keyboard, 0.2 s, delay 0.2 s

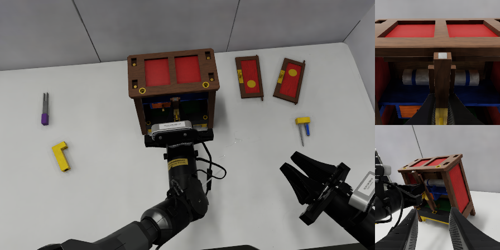R 197 504 126, -70 6 71, 70 29 66, 30. L -22 578 266, -10 21 97, 99 0 11, 11. Camera 760, 0 93 37, 100 -1 0

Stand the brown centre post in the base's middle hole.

L> f4 j1 x11
